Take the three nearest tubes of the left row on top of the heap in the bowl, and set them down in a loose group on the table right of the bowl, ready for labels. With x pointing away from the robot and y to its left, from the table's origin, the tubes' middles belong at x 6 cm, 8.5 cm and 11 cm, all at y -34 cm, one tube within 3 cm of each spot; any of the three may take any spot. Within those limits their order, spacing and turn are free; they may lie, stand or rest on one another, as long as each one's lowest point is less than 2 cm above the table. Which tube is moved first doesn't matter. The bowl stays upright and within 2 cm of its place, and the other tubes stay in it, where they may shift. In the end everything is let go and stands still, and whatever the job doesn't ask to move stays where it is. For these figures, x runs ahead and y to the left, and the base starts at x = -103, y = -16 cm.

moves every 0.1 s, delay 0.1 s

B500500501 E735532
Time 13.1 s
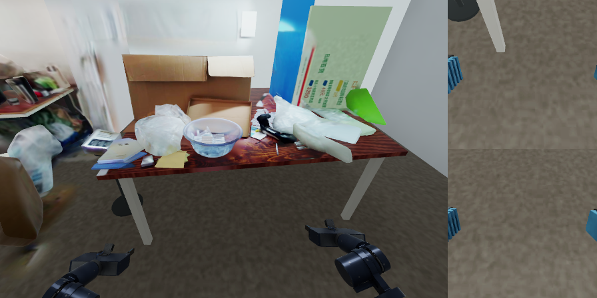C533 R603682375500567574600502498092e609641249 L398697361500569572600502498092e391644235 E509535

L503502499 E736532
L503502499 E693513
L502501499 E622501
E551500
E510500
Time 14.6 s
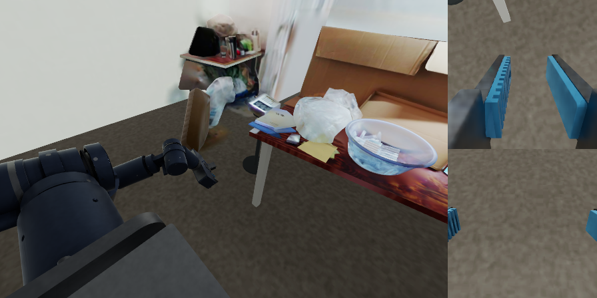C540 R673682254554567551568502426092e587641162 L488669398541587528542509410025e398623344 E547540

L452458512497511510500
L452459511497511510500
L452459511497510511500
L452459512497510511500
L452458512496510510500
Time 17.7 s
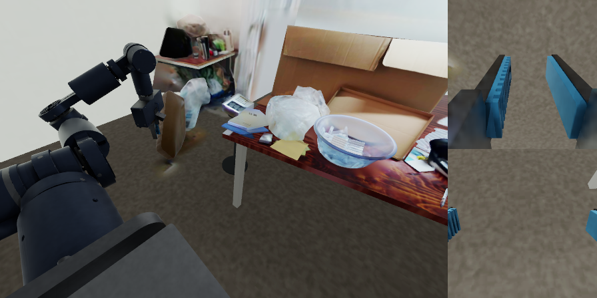C540 R674680256553567551568502426092e588639163 L431618412499600501488501401025e387568368 E547540

B520497480
B520497480
B520497480
B520496481
B520496480
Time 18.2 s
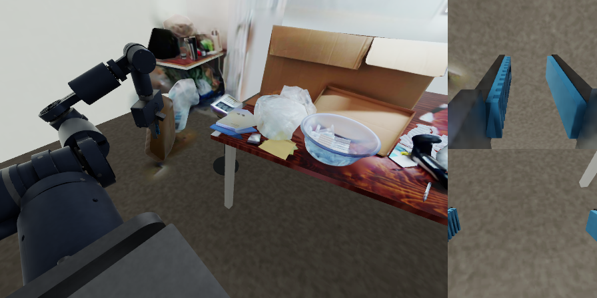C539 R676683251554567551567502426092e589642159 L434621409499600501488501401025e390571365 E547540

B520496481
B520496481
B520497480
B520497480
B520497480
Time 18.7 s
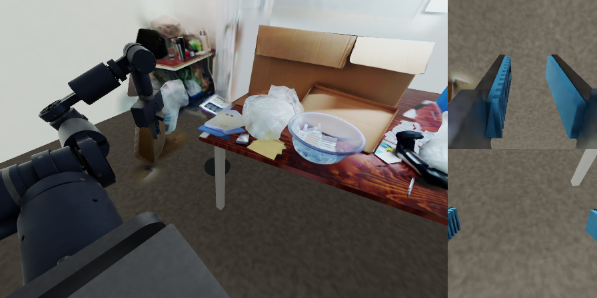C540 R675683253554567551567502426092e588641162 L435621413499600501487501401025e390571369 E547540

B520497480
B520497480
B520496480
B520496480
B520496481
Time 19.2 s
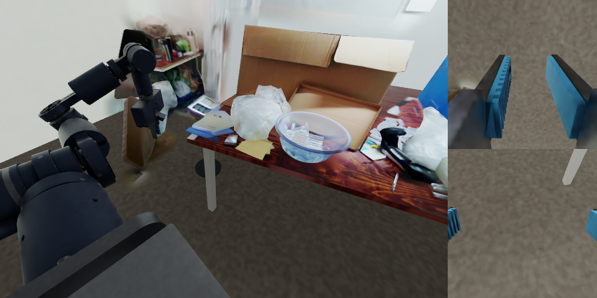C540 R674678248554567551567502426092e587637157 L433617407499600501487501401025e388566364 E547540

B520497481
B520497481
B520497480
B520497480
B520497480
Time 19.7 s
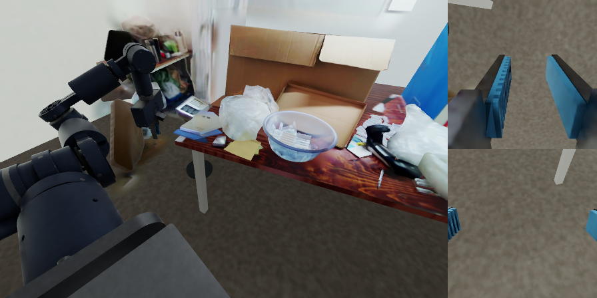C540 R675679254554567551567502426092e588638162 L434617413499600501487501401024e389567369 E547540

B520497480
B520496480
B520496480
B520496480
B520497481
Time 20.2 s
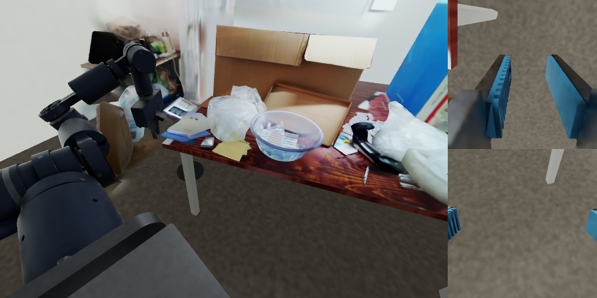C540 R676679254554567551567502426092e589637162 L433617412499600501488501401024e389567368 E547540

B520497481
B520497481
B520497480
B520497480
B520497480
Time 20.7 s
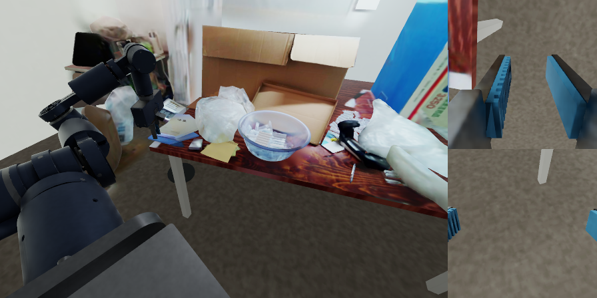C540 R676675251554567551567502426092e588634160 L436613411499600501487501401024e391563368 E547540

B520497480
B520497480
B520497480
B520497480
B521497481
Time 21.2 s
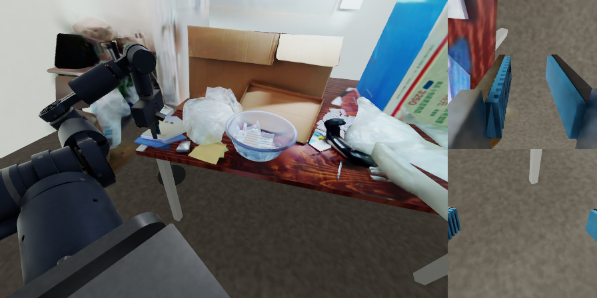C539 R678680253554567551567502426092e591639161 L436618411499600501488501401024e391568367 E547540

B521497481
B521496480
B520496480
B520496480
B520497480
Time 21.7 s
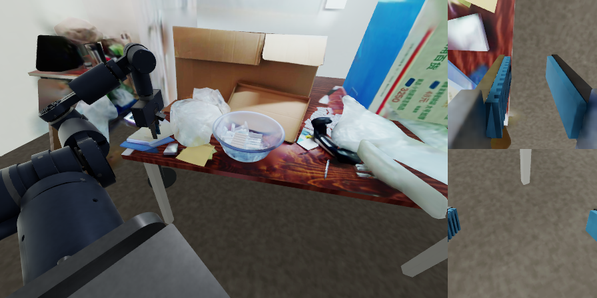C540 R672679250555567550565502424092e583638160 L434617414499600501485501401024e388567371 E547540

B520497480
B520497481
B520497481
B520497481
B521497480
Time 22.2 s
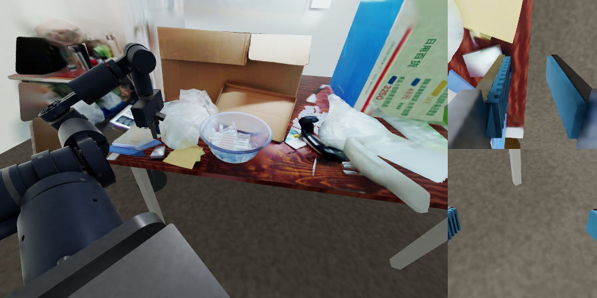C540 R674679253554567551567502426092e586638161 L433618413499600501487501401024e388567369 E547540

B521497480
B521497480
B520497480
B520497480
B520497480
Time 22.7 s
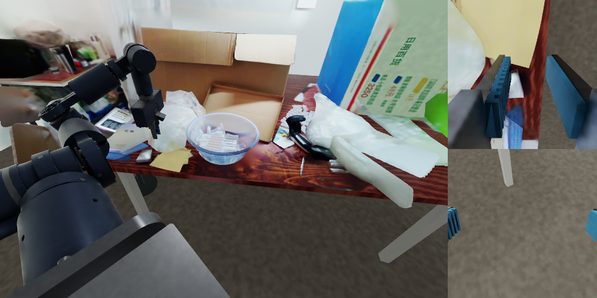C539 R676678253554567551567502425092e589637162 L436617413499600501487501401024e391566370 E547540

B520497480
B521497481
B521497481
B521497481
B520497480
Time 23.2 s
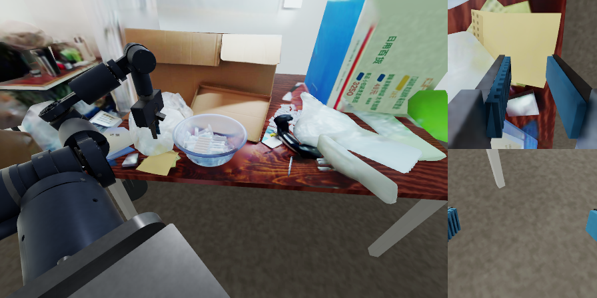C539 R675677254554567551567502426092e588636162 L434616413499600501487501401024e389565369 E547540

B520497480
B520497480
B520497480
B520497480
B520497480
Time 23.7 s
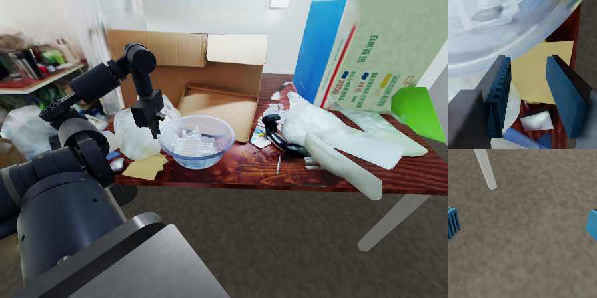C539 R671677253554567551567502426092e584636161 L430616412499600501487501401024e385565368 E547540

B521497480
B521497480
B521497481
B521497481
B520498481
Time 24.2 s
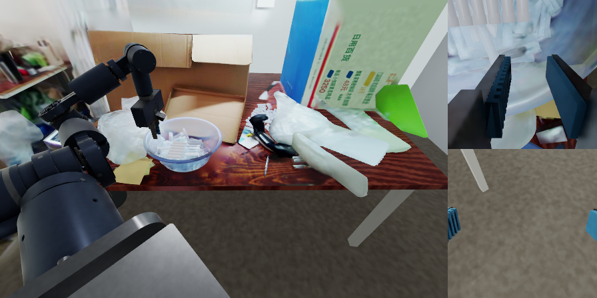C540 R675681256553567552568502427092e589640163 L432619412499600501488501401024e387569368 E547540

B520498480
B515498485
B510499491
B506499495
hold
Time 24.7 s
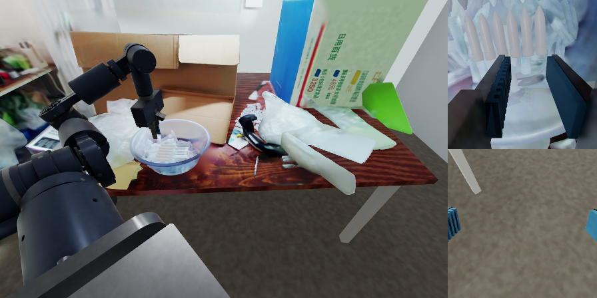C539 R670677256554567551567502425092e582636165 L429615416499600501487501401024e384565372 E547540

hold
hold
hold
L500512497
L500523494
L499532492500498500500
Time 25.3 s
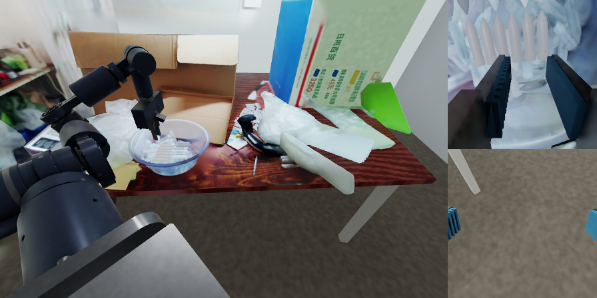C539 R669677257554567551567502426092e582636165 L429620415500600501487501401024e383570371 E547540

L499535491500496500500
L500532491499496500500
L500528492499496500500
L500523493500496501500
L499519494500497501500
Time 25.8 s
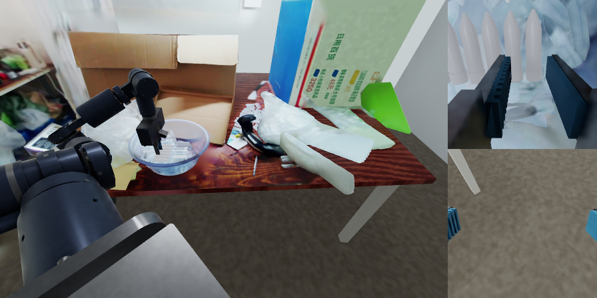C540 R673681255554567551568502426092e586640162 L431638407499600501495500400024e385586363 E547540

L500513496500498500500
L500508498500498500500
L500504499
hold
hold
